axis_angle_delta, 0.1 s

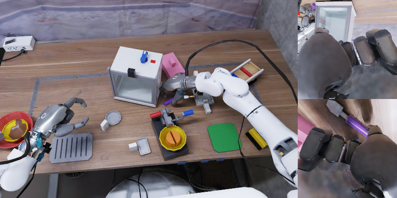R 568 -110 22, -4 7 -100, -89 -45 0, 29, tips -32 -138 248, -31 -178 250, -8 -135 152, 11 -139 143, 32 -146 135. L 446 220 180, 34 -76 -56, 91 12 38, 37, tips -23 144 241, -22 188 241, 0 141 147, 18 145 139, 35 150 128. Camera 36 32 885, 53 -5 -84, -10 -100 0

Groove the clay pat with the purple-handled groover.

right position: -0.5 0.4 -1.2; rotation: -0.06 1.00 -0.03 0.5; gripper: 0.0; thumb: 0.4 -0.8 -0.3; index: 0.3 1.0 -0.3; middle: 0.0 0.0 0.0; little: 0.0 0.0 0.0
left position: 0.0 0.0 0.0; rotation: 0.02 0.26 -0.96 0.1; gripper: 4.0; thumb: 0.0 0.0 0.0; index: 0.0 -0.1 0.0; ring: 0.0 0.0 0.0
